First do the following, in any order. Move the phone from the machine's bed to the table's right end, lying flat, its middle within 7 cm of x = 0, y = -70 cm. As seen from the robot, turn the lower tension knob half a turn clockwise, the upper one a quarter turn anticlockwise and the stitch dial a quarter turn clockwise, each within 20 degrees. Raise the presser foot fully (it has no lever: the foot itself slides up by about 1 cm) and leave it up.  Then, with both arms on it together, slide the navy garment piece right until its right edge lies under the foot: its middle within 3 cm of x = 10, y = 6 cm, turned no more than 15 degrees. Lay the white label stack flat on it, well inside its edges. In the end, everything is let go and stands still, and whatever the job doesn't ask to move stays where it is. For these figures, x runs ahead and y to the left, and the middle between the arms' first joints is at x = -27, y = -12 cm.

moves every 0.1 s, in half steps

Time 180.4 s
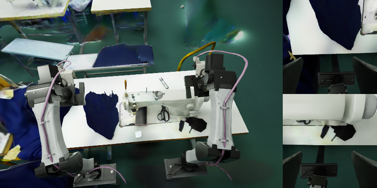C557 R567660352496587549599498511087 L422660340497586551600499508087

R481518486510502501500 L511522511506512497500
R462534473522506502500 L520544520513522493500
R461528465520508502500 L525542516513524493500
R458522456524510504500 L533538513517530491495
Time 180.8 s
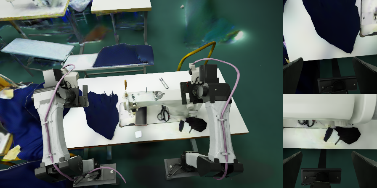C557 R562666348496582557599498511087 L423668343502584554600497500086

R457530464530514505500 L537538519523536490495
R463534469520514504500 L535530513519532492500
R463536469520516504500 L537534515519534490500
R460540475526516502500 L536538521523536490500
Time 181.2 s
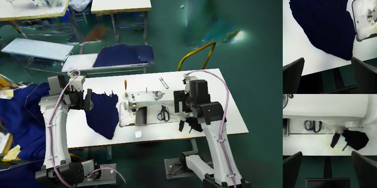C557 R553672343495573568599498510087 L428676347514579560599494485083

R466540475520516502500 L533532515519532490500
R470536479522518502500 L535536513519534490495
R465538487526518502500 L534536521523536490495
R471538487522516500500 L533530515521532490500
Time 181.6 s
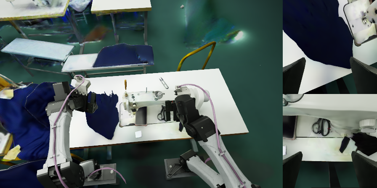C557 R545679338493565576599498511087 L431685350527573563595491470079

R470540493520516500500 L535534515521534490500
R464538503524514498500 L536536521523536488500
R470534503522512498500 L533530515521532490500
R471538506520510498500 L535534515519534490494
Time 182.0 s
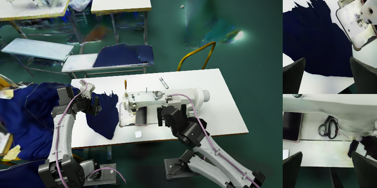C557 R536687337493558581599495511087 L435692354539565565589491456077

R465538509522508498500 L536542521521536488494
R467534505518506498500 L533540517517532489500
R465540507519504494500 L535548515515534487500
R459544509521504494500 L537546519521536488500
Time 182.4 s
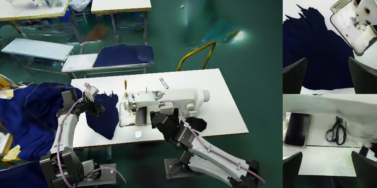C557 R528694338491549587599494513087 L439700358551558564581493443073

R467540505517504493500 L535540515517532487500
R467546505517504491500 L539544511515534485500
R459544511521502494500 L543542518521536486500
R467538507517502493500 L541536512517534485500
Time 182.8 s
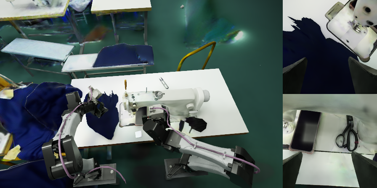C557 R519701340490543590599492515087 L442707362560550562574495432073

R471544510515502489500 L548542506515534483494
R463544515517502491500 L553538513521538484494
R469542511515502489500 L552534506517534483500
R473548514513504487500 L562538501514536481500
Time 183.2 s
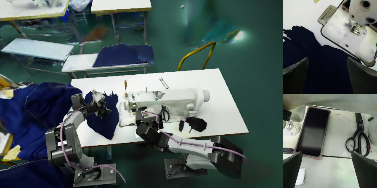C557 R510710342489536593598489516087 L448716365572541555562497422067

R466546521515504489500 L568536506518536479500
R472542518513504489500 L564532503516534481500
R478550518511506485500 L569536496510534479500
R476542522511508491500 L566530498512532477500
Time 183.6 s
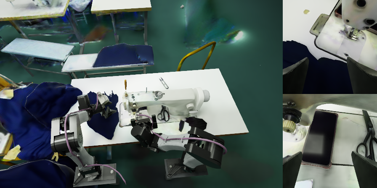C557 R504718346491531595598487514087 L456723369582531548550502413067

R476542522509508491500 L567530496510532477500
R481518516508506495500 L552522484500524480500
R476502518510506499500 L544516484498520482500
R472498520510506501500 L541508489501518484500
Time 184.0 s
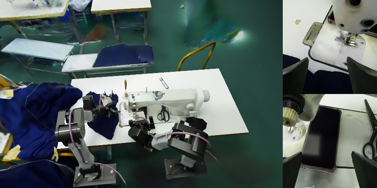C557 R501724348493529595598482512087 L462727370588522542542505409067

R472502520510506501500 L541514487499518486500
R478502518508506501500 L537516485497518486500
R481498516508506501500 L531512487497516488500
R481496516508506503500 L529510488497514488500
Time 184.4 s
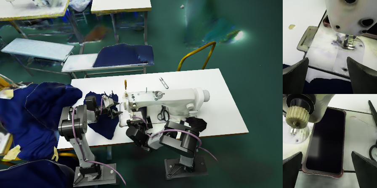C557 R498727350494527596598481511087 L466730370591518537537505407067

R483496515508506503500 L529506490499514490500
R485498515508506503500 L527506490497514490500
R485498515508506503500 L525506492497514490500
R489494513506504501500 L521502494499510492500
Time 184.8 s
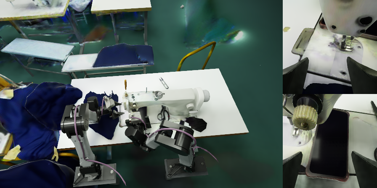C557 R497729351494526596598481511087 L468732370593515534534504406067

R493490509506504501500 L516496495499508494500
R493488509506504503500 L512494495499508494500
R493488507504504502500 L510494495498508496500
R495490508504506502500 L510494495500508496500
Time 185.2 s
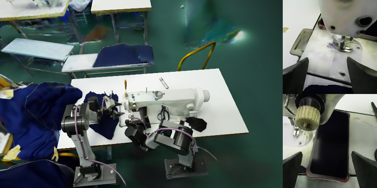C557 R496729352494525597598481511087 L469732369593515533533503406067

R493490507504506502500 L510494497500508496500
R496492506 L510494501502506496500
R500498502 L506494503
L504496502
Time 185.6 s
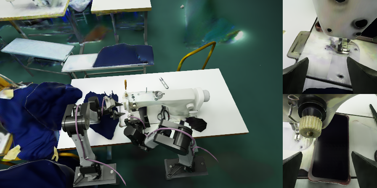C557 R496727353496524597598482508087 L470732369594513531531503405067

L500496504
L500498504
hold
hold
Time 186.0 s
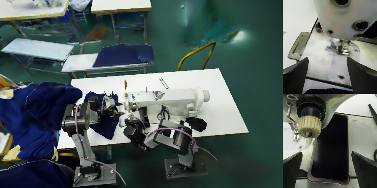C557 R496727353497523597598481508087 L470731369594513530530502405067

hold
hold
hold
R498504500
R496508500500496500500
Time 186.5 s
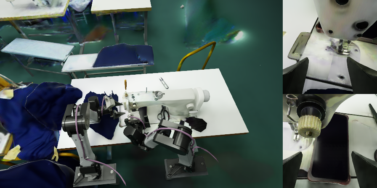C557 R496728353497523597598481508087 L470731369594513530530503405067

R498514500498496498500 L508506495500502500500
R500518498499496494500 L519510490498506500500
R502522498497496492500 L525514484494508501500
R504524496497496492500 L528516482494508501500
